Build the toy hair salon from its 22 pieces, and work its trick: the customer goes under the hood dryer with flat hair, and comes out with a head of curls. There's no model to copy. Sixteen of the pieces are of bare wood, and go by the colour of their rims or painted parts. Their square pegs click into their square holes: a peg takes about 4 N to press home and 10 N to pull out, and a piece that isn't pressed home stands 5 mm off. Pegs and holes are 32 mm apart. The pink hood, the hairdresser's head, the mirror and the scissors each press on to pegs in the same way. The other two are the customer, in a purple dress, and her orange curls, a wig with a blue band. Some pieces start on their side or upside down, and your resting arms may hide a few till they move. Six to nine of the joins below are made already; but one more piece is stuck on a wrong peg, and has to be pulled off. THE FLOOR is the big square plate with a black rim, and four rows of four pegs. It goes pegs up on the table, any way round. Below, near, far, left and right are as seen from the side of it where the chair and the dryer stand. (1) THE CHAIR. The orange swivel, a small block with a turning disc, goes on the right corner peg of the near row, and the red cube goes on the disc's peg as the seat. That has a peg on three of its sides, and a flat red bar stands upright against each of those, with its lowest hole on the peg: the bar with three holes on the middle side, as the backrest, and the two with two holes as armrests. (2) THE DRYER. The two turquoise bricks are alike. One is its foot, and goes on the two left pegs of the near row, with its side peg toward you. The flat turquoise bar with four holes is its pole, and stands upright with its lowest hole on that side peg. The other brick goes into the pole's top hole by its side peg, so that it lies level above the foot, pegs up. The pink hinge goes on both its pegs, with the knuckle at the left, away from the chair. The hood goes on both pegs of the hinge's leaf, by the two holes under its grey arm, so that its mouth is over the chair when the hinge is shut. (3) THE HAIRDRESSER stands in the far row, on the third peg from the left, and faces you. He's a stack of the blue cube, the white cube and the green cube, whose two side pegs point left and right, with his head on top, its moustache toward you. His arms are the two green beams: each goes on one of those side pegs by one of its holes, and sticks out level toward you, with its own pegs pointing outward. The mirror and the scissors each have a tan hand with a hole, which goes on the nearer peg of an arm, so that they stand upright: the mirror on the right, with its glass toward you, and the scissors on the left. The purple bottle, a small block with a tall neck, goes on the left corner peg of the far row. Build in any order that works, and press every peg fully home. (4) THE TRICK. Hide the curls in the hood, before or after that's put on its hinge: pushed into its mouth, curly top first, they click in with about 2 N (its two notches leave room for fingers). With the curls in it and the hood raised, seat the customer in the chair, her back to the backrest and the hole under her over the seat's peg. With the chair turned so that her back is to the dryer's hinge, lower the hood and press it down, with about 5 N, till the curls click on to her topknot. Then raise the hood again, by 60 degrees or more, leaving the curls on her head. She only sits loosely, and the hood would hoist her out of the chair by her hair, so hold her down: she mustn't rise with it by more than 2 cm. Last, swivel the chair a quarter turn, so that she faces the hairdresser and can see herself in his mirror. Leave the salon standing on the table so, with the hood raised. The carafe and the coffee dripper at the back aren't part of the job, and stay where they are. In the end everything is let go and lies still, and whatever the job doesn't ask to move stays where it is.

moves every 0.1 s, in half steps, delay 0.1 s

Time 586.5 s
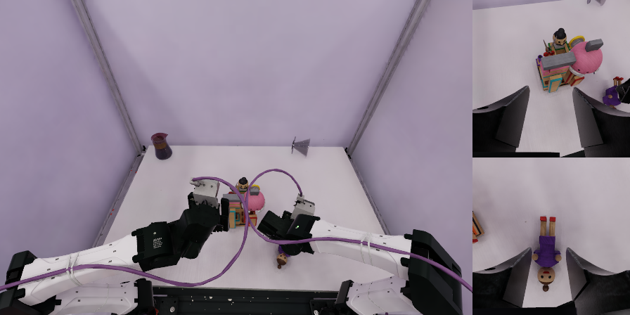C545 R551684335532570564590499456049 L487642339527530592596494473061

R500518507508506493500 L475494499495502513500
R503510506507504492500 L487498495496504507500
R509510501505502491500 L492498498495502504500
R513506498503502490500 L494496499
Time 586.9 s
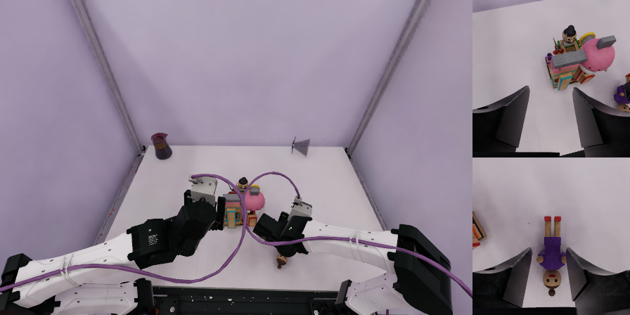C545 R549686336534568565588501453049 L483641340524532591597500474061

R514504496503500490500 L497494498
R514502496502500489500 L497494498
R514502496502500489500 L497494498
R515502495502500489500 L498494499
